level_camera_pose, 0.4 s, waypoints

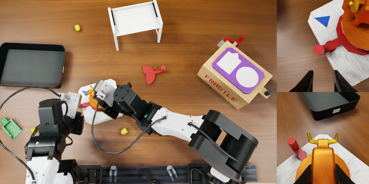R -138 797 236, -77 50 40, 46 0 89, 24. L -221 809 178, 8 83 55, 98 4 -20, 26. Camera 903, 0 95 30, 100 0 0
R466699309423550540546500589024 L445702294508583555598504480026

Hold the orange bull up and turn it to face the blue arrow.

R466699309424550540546500589012 L445700296508582557598504481026
